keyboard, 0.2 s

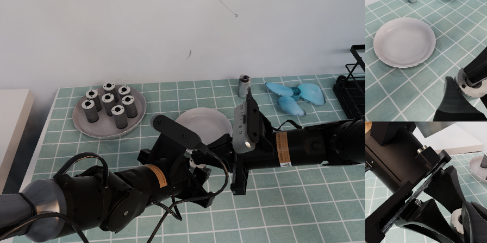R 8 433 313, -93 33 15, 16 0 99, 0. L 2 463 307, 50 63 60, 77 0 -64, 30. Camera 566, -4 74 67, 100 5 0

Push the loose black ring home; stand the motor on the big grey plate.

R> r15 w1 L> a1 f4 s2 k1 x15
